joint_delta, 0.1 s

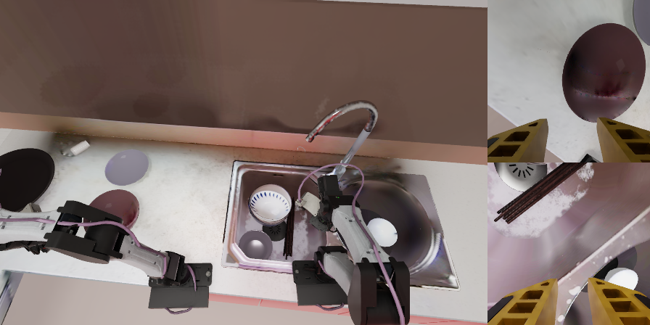R joints 1 56 27 -49 6 -48, 165 -248 251, 21 -11 -97, 72 -66 23, 25. L joints 84 107 96 -81 24 35, 102 559 370, 40 -9 -91, 69 -63 36, 40. Camera -169 27 1145, 54 -1 -84, -2 -100 -1

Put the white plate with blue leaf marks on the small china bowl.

R612515499509518563501 L500500500500500500499
